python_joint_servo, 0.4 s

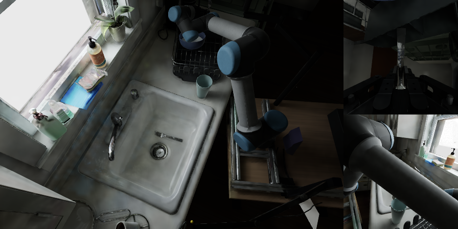R joints -236 -53 77 -137 -153 242, 354 -667 239, -63 -65 -42, 73 -68 -4, 10. Camera 475 498 1142, 3 -45 -89, -100 -8 0
arm.servo_j([-4.112, -0.928, 1.340, -2.384, -2.665, 4.226])
arm.gripper.move(0.010)

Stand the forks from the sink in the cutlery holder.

arm.servo_j([-4.144, -0.921, 1.326, -2.311, -2.564, 4.248])
arm.gripper.move(0.000)
